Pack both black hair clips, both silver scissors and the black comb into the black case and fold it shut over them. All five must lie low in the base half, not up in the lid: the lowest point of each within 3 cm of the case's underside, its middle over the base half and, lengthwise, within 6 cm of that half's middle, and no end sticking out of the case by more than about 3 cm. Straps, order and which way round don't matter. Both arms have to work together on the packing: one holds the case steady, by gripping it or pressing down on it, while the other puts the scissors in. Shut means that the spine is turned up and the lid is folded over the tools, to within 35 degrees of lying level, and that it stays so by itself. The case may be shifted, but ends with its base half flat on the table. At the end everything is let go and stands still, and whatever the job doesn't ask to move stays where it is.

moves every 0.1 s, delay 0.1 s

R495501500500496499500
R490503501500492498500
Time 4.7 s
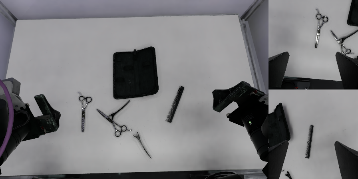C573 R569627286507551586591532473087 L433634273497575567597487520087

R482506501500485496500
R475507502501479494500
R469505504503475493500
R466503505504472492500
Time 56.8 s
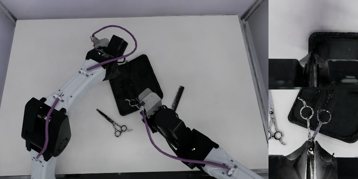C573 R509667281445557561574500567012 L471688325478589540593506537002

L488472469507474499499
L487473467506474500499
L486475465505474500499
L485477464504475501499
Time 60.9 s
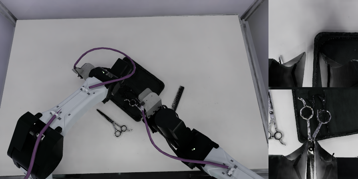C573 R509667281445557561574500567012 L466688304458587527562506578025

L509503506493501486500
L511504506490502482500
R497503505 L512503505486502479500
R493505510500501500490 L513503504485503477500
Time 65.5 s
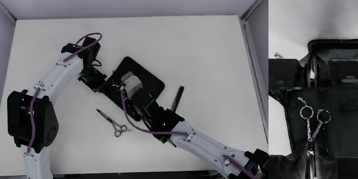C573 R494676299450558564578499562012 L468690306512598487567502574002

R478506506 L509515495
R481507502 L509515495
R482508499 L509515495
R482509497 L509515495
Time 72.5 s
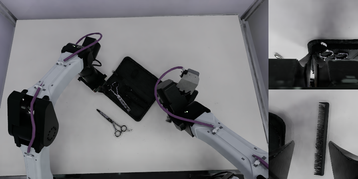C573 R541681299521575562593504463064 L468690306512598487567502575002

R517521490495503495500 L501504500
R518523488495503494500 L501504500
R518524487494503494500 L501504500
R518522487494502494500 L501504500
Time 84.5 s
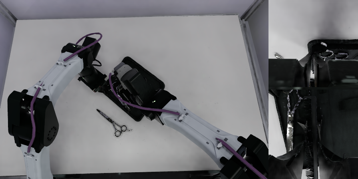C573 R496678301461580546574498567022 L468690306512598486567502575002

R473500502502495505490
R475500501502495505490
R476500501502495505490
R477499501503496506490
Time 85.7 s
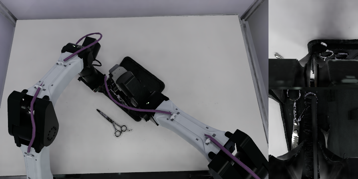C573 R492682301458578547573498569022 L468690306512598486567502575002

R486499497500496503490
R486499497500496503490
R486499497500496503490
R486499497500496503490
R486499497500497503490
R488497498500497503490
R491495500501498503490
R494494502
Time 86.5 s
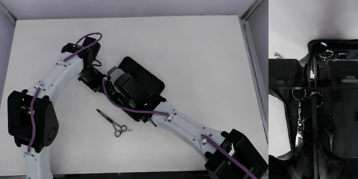C573 R490683300457578546571498570022 L468690306512598486567502575002

R495494503
R496494502
R496495502
R496495502
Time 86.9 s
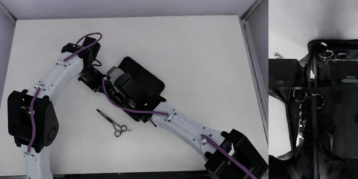C573 R489683300456577546571499570022 L468690306512598486567502575002

R496495502
R496495502
R496495502
R496495502
R497495502
R497495502
R498496502
R498496502
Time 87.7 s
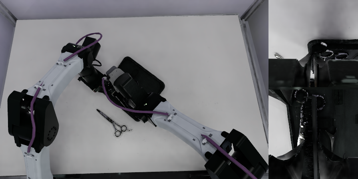C573 R489682300455577546571499571022 L468690306512598486567502575002

R499497502
R499497501
R499497501
R499497501
R499497501
R499497501
R499497501
R500498501
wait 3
R500499500500500500514
R500499500500500500513
R500499500500500500512
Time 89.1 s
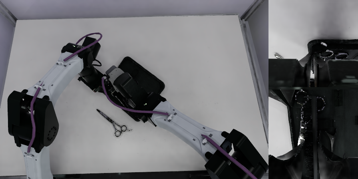C573 R488682300455577546571499571028 L468690306512598486567502575002

hold
hold
hold
hold
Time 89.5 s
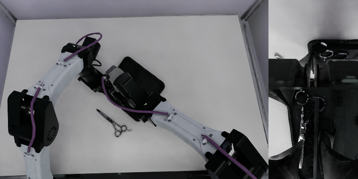C573 R488682300455577546571499571034 L468690306512598486567502575002

R502489498
R504479496
R500475483500498500510
R496472469500496500510
R495474469500496500508
R489486463500496500511
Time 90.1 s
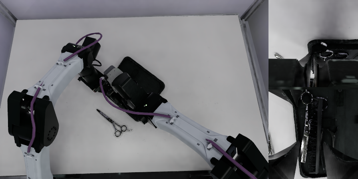C573 R486676297453576545569499573043 L468690306512598486567502575002

R489502461498496498510
R487512458497496497507
R484517461498497497500
R482518468499497498500
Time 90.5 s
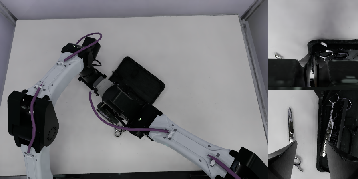C573 R479674286448575540562501578053 L468690306512598486567502575002

R484520477
R491521487500501497500
R499528494500502496500
R504529499500503496500
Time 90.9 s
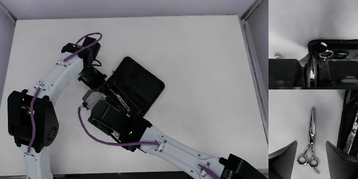C573 R472676277445575537558502582053 L468690306512598486567502575002

R506527501500504497500
R508527500500504497500
R510526500500504497500
R510525500500503497500
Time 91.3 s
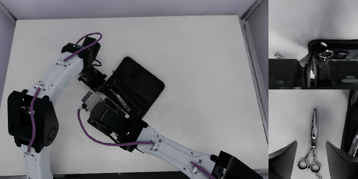C573 R471680277445575537558501582053 L468690306512598486567502575002

R509524500500503497500
R509524500500503496500
R509525499500503496500
R511523499499503496500
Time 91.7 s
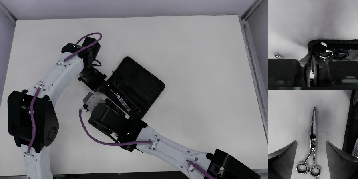C573 R471682277445575538558501581053 L468690306512598486567502575002

R511520499499503496500
R511517499499503496500
R510516498499503496500
R510516498499503496500
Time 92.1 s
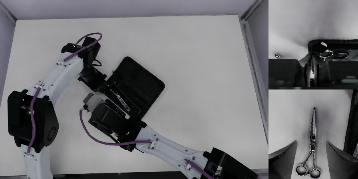C573 R471684277445575538558501581053 L468690306512598486567502575002

R511516498499503496500
R511516499499503496500
R511516499499503496500
R511516498499503496500
R510516498499502496500
R510516498500502496500
R511516498500502496500
R511516498499502496500
R512516498499503496500
R512516498499503496500
R511516497499502496500
R511517497499503496500
R510519497499504496500
R509520496499505495500
R510521496499506495500
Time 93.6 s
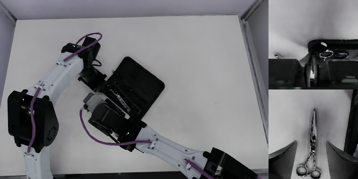C573 R470684278445574538559502581053 L468690306512598486567502575002

R510521497499506495500
R510518497499505496500
R510516498500504496500
R510515499500504496500
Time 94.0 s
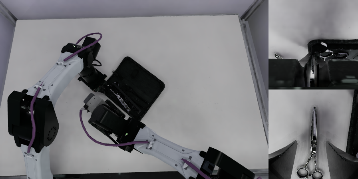C573 R470686277447575539561502580053 L468690306512598486567502575002

R510515498500503496500
R511516498500503496500
R510516498499503496500
R511516497499503496500
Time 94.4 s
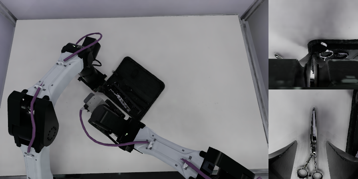C573 R470685278446574540561502579053 L468690306512598486567502575002

R511516497499503496500
R511516497499503496500
R511516497499502496500
R511516497499502496500
R511516497499502496500
R511516497499502495500
R511516497499502495500
R511514498500502496500
R510512498500502496500
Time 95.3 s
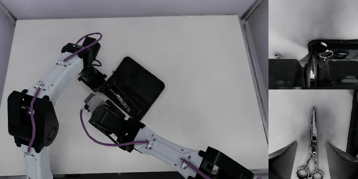C573 R471686277447575540561502579053 L468690306512598486567502575002

R509511498500502496500
R508509499500502497500
R507509499500502497500
R507508499500502497500
R507509499500502497500
R507508499500502497500
R507508499500502497500
R507508499500502497500
R507508499500502497500
R507509499500502497500
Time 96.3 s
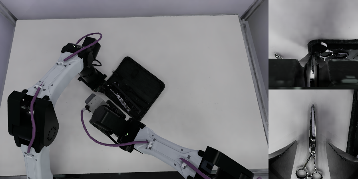C573 R471687277448575540562501579053 L468690306512598486567502575002

R507508498500502497500
R505508498
R504506498
R503505498
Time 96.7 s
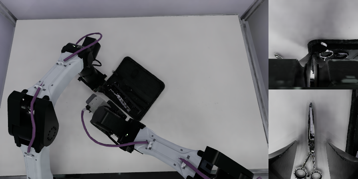C573 R472688277449576541563500578053 L468690306512598486567502575002

R503505498
R503505498
R504505498
R504505499
R503505499
R503505499
R504505499
R504505499
R504506499
R503507499
R504507499499500499460
R504507498499500499460
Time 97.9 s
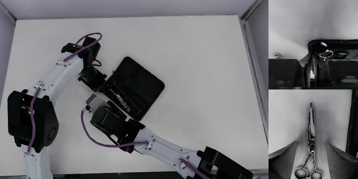C573 R472688277449576542563499578048 L468690306512598486567502575002

R504507498499500499460
R504507497498500499484
R504507497498500498488
R504507497498500498488
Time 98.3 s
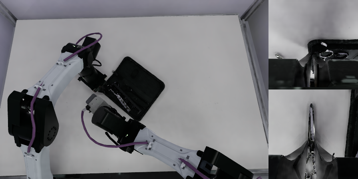C573 R472688278449575542563499578012 L468690306512598486567502575002

R504507497498500498488
R506496495
R508485493
R512468492
R517452491
R525451503499498500490
R528452517501496503490
R528460526502494504490
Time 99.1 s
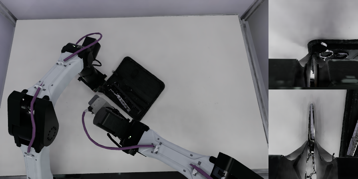C573 R477684275453579540563498578012 L468690306512598486567502575002

R535473533501493503490
R537483531500491502490
R536486528500489502490
R524485518501490502490
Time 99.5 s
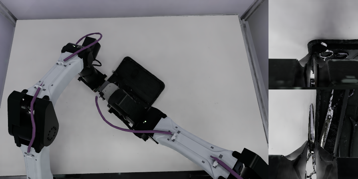C573 R486678285452578540563499578012 L468690306512598486567502575002

R515485520502490503490
R507486521503490504490
R504486521502491504490
R496489522502493504490
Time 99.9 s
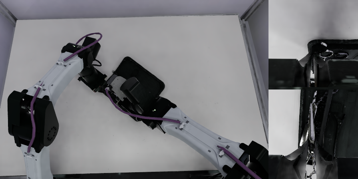C573 R493679291451579536558499581012 L468690306512598486567502575002

R487492519502494504490
R481495514502495504490
R482495511502496504490
R483491510503496504490
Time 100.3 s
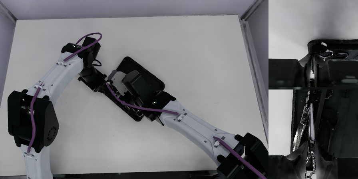C573 R493681296450579534556500583012 L468690306512598486567502575002

R483488510503496505490
R483488510504497505490
R483490510504497505490
R483492509503497505490
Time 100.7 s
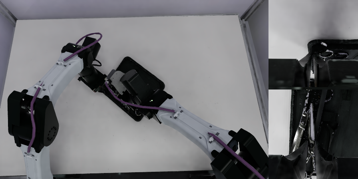C573 R492683298450580534556500583012 L468690306512598486567502575002

R484492508503497505490
R487491507503497504490
R489491505502497504490
R490491504502497503490
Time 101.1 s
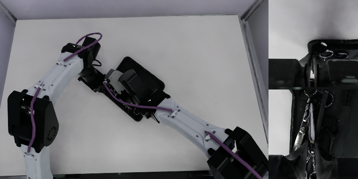C573 R490683299449579535556499583012 L468690306512598486567502575002

R491491504502497503490
R491490504502497503490
R491491504502497503490
R491491504502497503490
R491490504502497503490
R491491504502497503490
R491491504502497503490
R491490504502497503490
R491490504502497503490
R491491504502497503490
R491491504502497503514
R491490504502497503513
R491491504502497503512
R491490504502497503500
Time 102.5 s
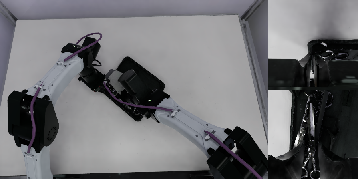C573 R490683299449579535556499583023 L468690306512598486567502575002

R491490504502497503500
R491490504502497503500
R491489504502497504500
R491478504502497504500
R491468503502497503500
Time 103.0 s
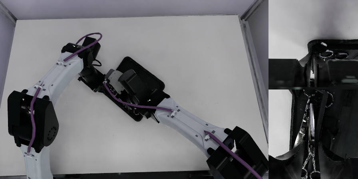C573 R490683299449579535556499583024 L468690306512598486567502575002

R500458508499498505500
R510453511495499507500
R524459515491500510491
R537464521488502512491
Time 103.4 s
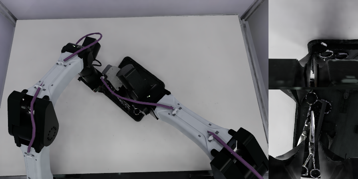C573 R488678300447578534555501584024 L468690306512598486567502575002

R538469520488502513493
R536470518487500514493
R531471515487498515494
R526474512487497515495
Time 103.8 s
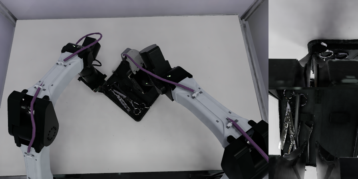C573 R500673309443577528560516578014 L468690306512598486567502575002

R530483514485498514500
R533491512483498513500
R533492511483498513500
R535493513482499515491
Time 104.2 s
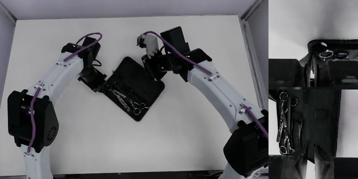C573 R511667319434572521560533573009 L468690306512598486567502575002

R534494514482499516491
R525495509484498515495
R523504508482498516500
R520509505481499517500
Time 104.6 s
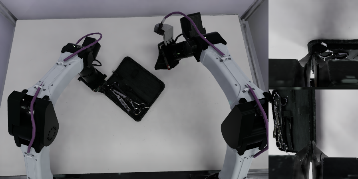C573 R520668327429569515559547566000 L468690306512598486567502575002

R514505504484499515500
R510511497488499512500
R505509492492498510500
R499507492496497509500
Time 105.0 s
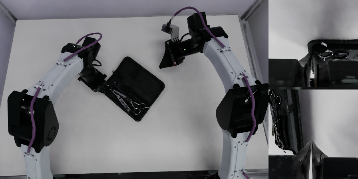C573 R526676332424564506556561557000 L468690306512598486567502575002

R499510493497498508500
R500510494497498507500
R500511493497499506500
R500508495498499506500
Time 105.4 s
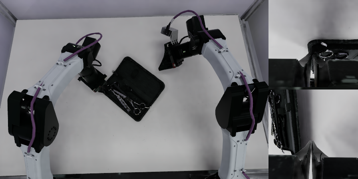C573 R526679331422562504553563556000 L468690306512598486567502575002

R500507494498499506500
R499505494499499506500
R498505494499499506500
R498506494498499505500
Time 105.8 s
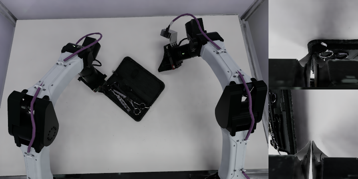C573 R526683331422562504553564556000 L468690306512598486567502575002

R498502495498499505500
R498499496498499505500
R498499494498499505500
R498499494497499505500
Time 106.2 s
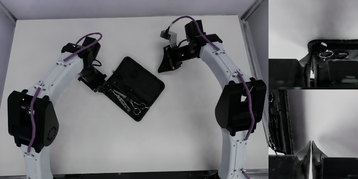C573 R526684331422562504553563556000 L468690306512598486567502575002

R498498493497499505500
R498498493497499505500
R498497493497499505500
R498498493497499505500
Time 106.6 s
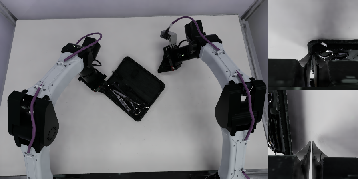C573 R526685331421562505553563557000 L468690306512598486567502575002

R498497493497499505500
R498498492497499505500
R498498492497499505500
R498497492496499505500
R498496493497499505500
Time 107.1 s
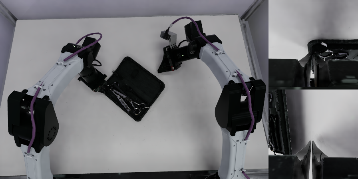C573 R526685331421562505553563557000 L468690306512598486567502575002

R498495493497499505500
R498495493497499505500
R492495486497499505500
R485495479497499505500
R478491472497499505500
R473477473500499505500
